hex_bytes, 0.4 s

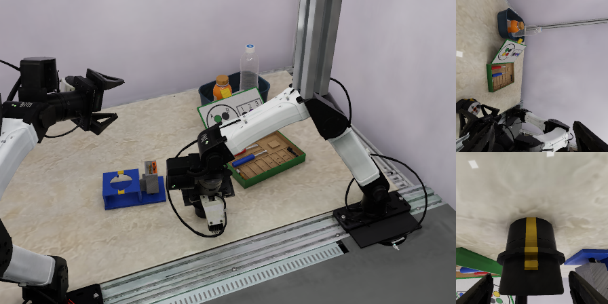R -65 847 843, -13 86 49, -97 0 -26, 79. L -252 569 861, 64 33 70, 27 -94 20, 79. Camera 909, 0 64 77, 100 1 0

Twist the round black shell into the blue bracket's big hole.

7FC8037FD80380080699880080080080080080026A
